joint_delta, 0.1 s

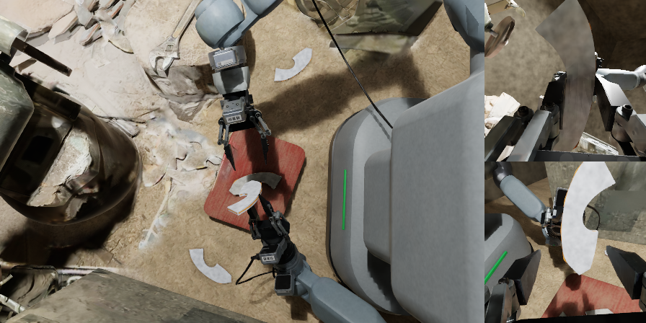R joints -12 25 -52 98 52 12 -62, 295 -71 363, -24 91 -34, 97 22 -11, 69. L joints 79 -68 -2 -78 -69 -36 77, 281 7 366, 42 -69 59, -90 -21 38, 28. Camera 301 -15 1058, 2 -9 -100, -100 -5 -1

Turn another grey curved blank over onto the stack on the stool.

R500500500500500500500501 L472487492509519507549472
